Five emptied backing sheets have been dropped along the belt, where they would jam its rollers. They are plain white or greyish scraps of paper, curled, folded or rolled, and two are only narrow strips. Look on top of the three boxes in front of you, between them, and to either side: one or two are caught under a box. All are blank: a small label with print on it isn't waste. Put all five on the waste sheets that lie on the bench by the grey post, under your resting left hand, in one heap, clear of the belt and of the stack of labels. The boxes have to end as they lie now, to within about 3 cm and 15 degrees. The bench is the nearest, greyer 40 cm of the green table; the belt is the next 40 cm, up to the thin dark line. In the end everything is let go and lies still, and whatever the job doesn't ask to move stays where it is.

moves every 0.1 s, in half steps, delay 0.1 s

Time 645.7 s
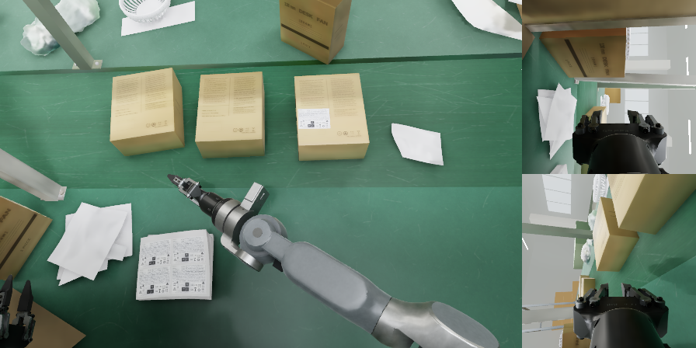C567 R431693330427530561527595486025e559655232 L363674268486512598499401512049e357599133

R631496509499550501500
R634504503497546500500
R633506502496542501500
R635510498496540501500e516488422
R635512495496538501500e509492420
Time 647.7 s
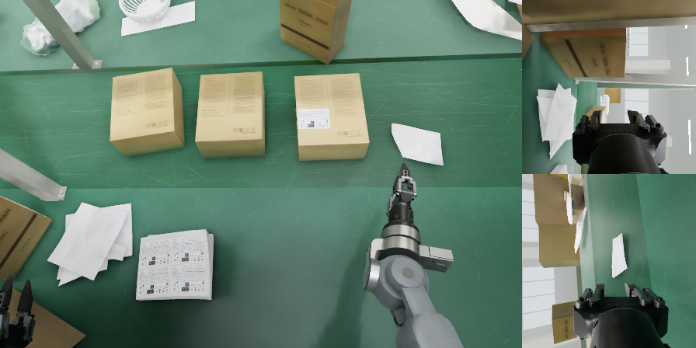C567 R569698331526542587486591461039e565646179 L363674268486512598499401512049e357599133

R613516512496514498500
R568532517499508499500e489524523
R533534522e482532524
R509528510
R504510504
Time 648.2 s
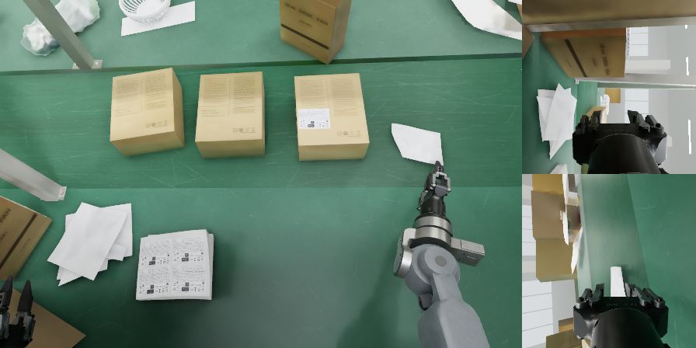C567 R587704334533543584484590460040e564648183 L363674268486512598499401512049e357599133

hold
hold
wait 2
R505514509
R509528519
R515532532
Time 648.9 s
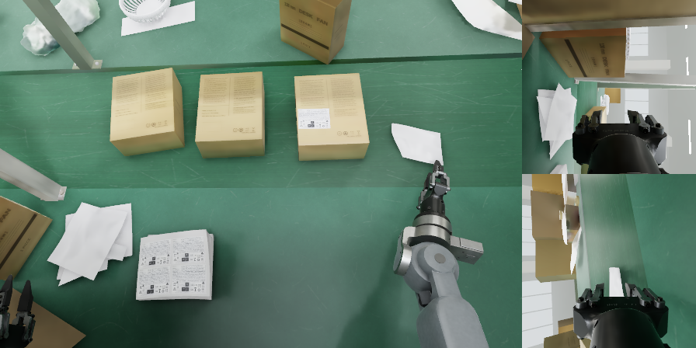C567 R588706336533543584484590460040e564650185 L363674268486512598499401512049e357599133

R519528542
R521516548500502500496
R521508551
R514502536500500500488
R510498520500500500489
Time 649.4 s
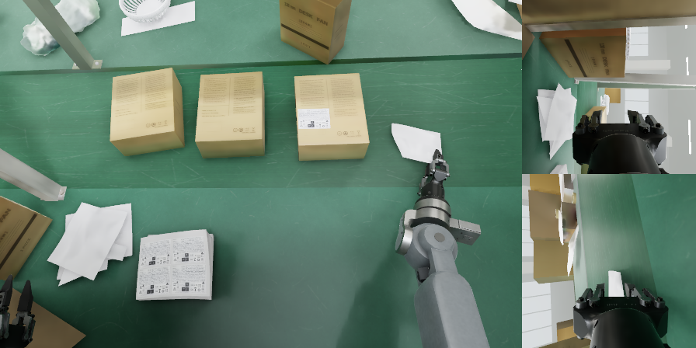C567 R592710347533543584484590460036e562654195 L363674268486512598499401512049e357599133

R504500507499500501476
R501494504500500500481
R501486501500500500477e497502497
R501478501500500500486
R497450497503500500495
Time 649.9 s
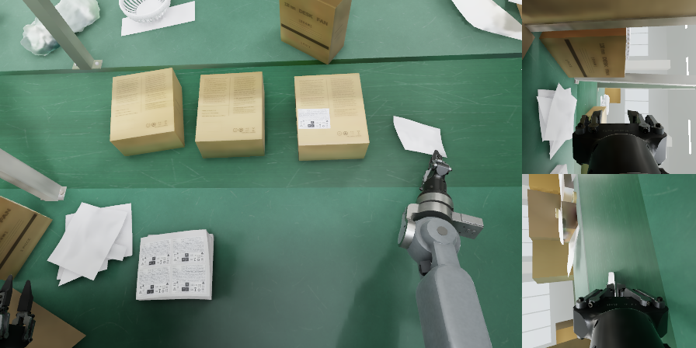C567 R593709348533544584483590460004e562654197 L363674268486512598499401512049e357599133

R494430490504500499500
R486412478513500494500
R475408466520500493500
R472436463516498494499e483498445
R479452473512500495499e482502459
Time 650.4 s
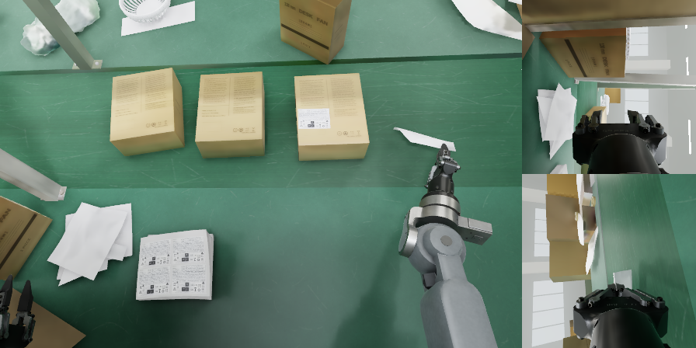C567 R590691344535534587487594469002e564651189 L363674268486512598499401512049e357599133

R490476485507500499499
R495490494
hold
hold
hold
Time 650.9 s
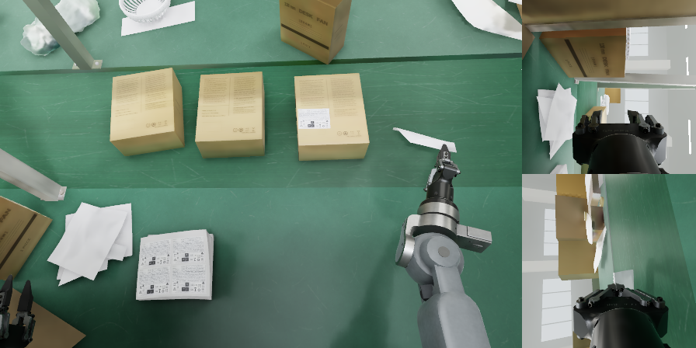C567 R588686341535530589488595473002e562651183 L363674268486512598499401512049e357599133

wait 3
R492498483500498500499
R486496467500494500499
R472494436497488500499
R462488413499484499499
R432488405497478497499
R407492408495474497499e480442405
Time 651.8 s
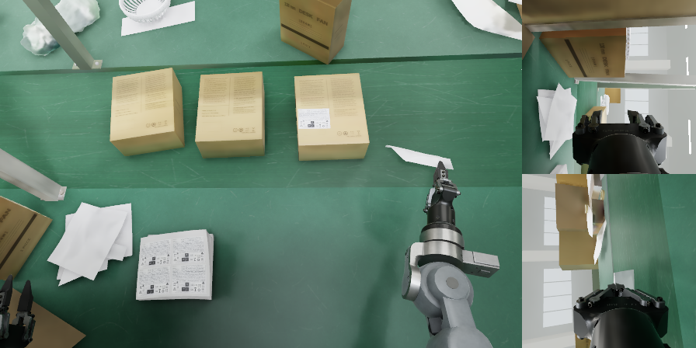C567 R581684327526530592491595471002e562643171 L363674268486512598499401512049e357599133

R387492424495472494499e479450422
R379494436495472494499
R370494450495470494499
R368494457496470496499
R361498471496470498499
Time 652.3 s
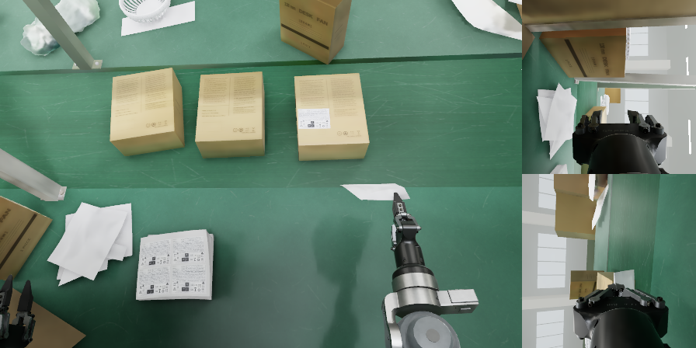C567 R553682311504533594505594467002e560631155 L363674268486512598499401512049e357599133

R358500479496470498499e500496497
R357498491497470500499e500512508
R358496498498472504499
R359492508500472503499
R359494510501472504499
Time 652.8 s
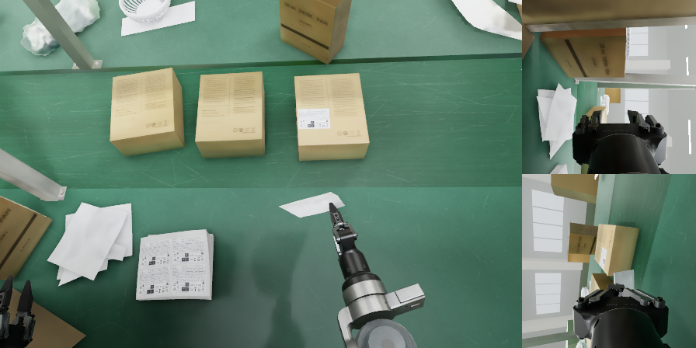C567 R518683308480536591514593466002e561631157 L363674268486512598499401512049e357599133

R360494515500474506499
R360496518500474506499e483570550
R359490522503472506499e471580555
R361492525501474507499
R365496526500474506499
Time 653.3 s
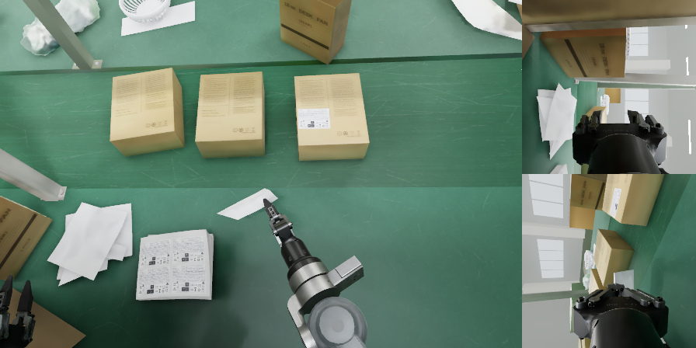C567 R482682311458535584518594470002e558646169 L363674268486512598499401512049e357599133

R364496525501474507499
R364498522501474504499e444576569
R363502518501474504499e434572570
R363498518500474506499
R365502514500472503499
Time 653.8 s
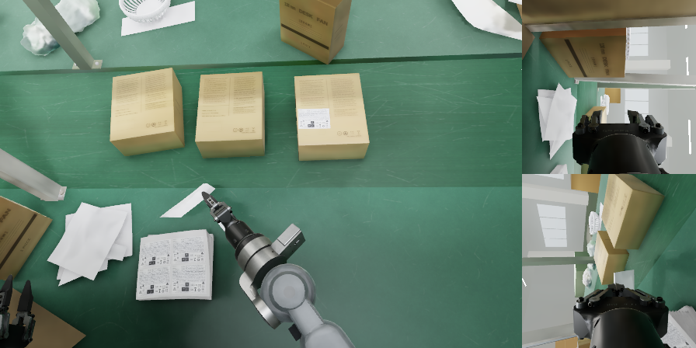C567 R451681315440533573520595474002e548663185 L363674268486512598499401512049e357599133

R363502509501470501499
R362506505500470503499e428542578
R363508499500470500499e423536576
R363508494499470499499
R363510485500468497499
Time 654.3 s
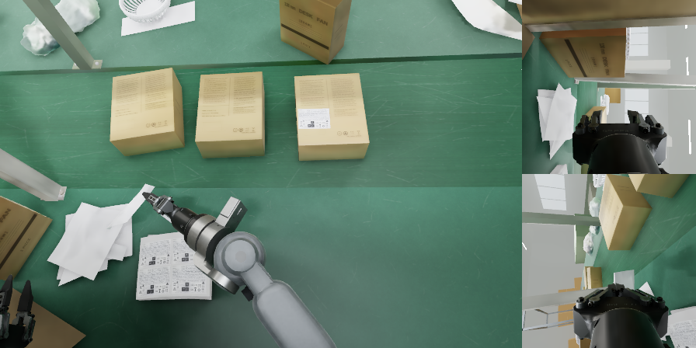C567 R413682316421532552525595480002e530674207 L363674268486512598499401512049e357599133

R364510480500468497499
R367516474500466494499e454496605
R367514471500466494499e455488615
R397532474502470493499
R419546473502472496499
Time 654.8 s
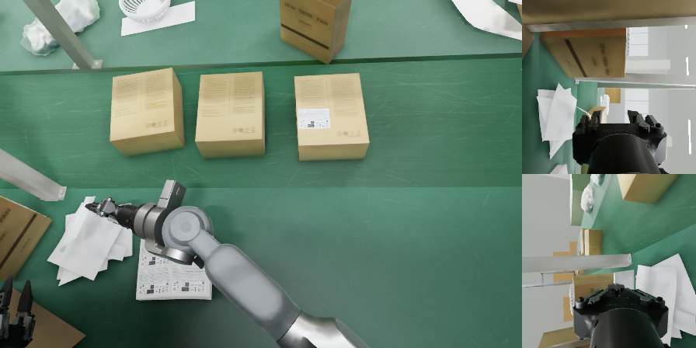C567 R380684309410534527532594489002e518675229 L363674268486512598499401512049e357599133

R478566485499486496499e512484546
R523572496e545484527
R540570497
R533556495
R516530497500498500523e531486520
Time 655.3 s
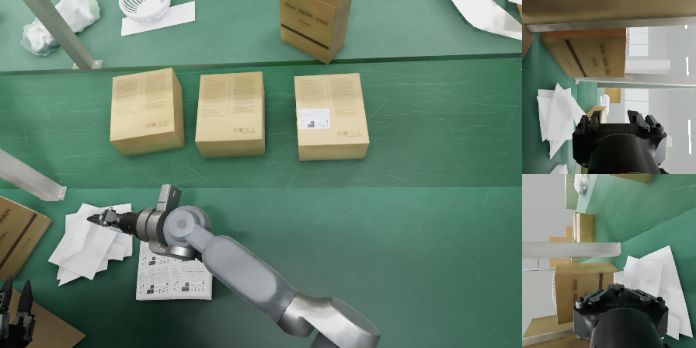C567 R378697306408535519534594492002e520672237 L363674268486512598499401512049e357599133

R507520496499500499523e528482531
R504508502502500496518
R500502500501498499506
hold
R503502503
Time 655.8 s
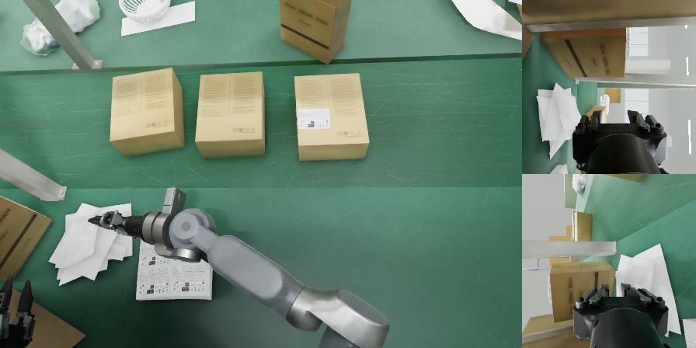C567 R379700305408535518534594492023e524670241 L363674268486512598499401512049e357599133

hold
hold
hold
hold
hold
R518496508
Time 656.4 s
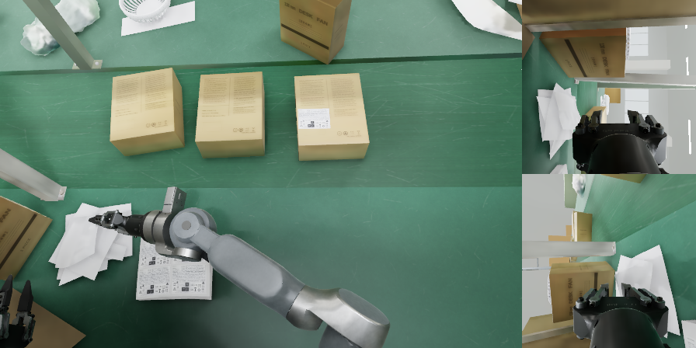C567 R379700305408535518534594492023e525670241 L363674268486512598499401512049e357599133

R537492515
R561466529501502499510
R572440538501502499510e565466522
R562410539501500501525e562462530
R550400535503500500520
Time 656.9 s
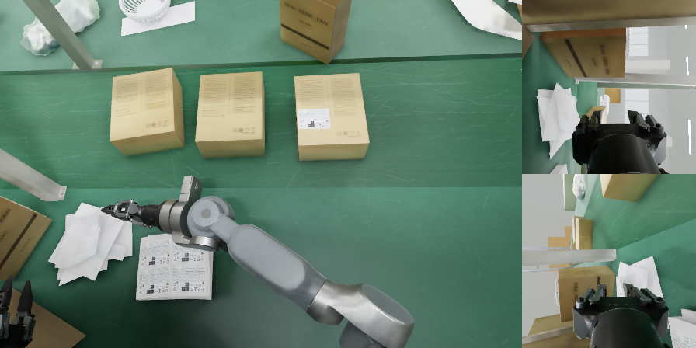C567 R391693310408536518535593490034e533666243 L363674268486512598499401512049e357599133

R533412522504500502522
R525434516504500502512
R511468506501500501507
R504486504e509490510
Re506492510
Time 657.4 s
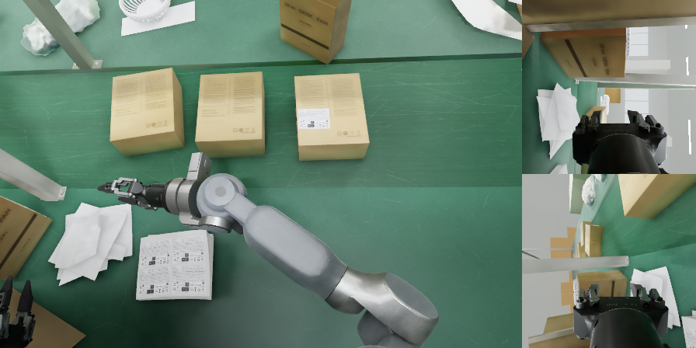C567 R398678315408535519534594491059e540661247 L363674268486512598499401512049e357599133

hold
hold
hold
hold
hold
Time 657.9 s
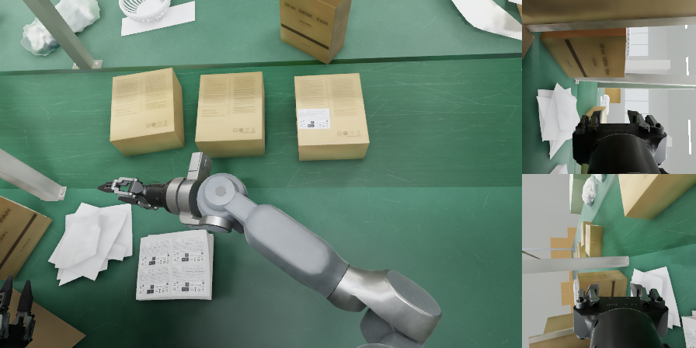C567 R398678315408535519534594492059e541660248 L363674268486512598499401512049e357599133

hold
hold
hold
hold
hold
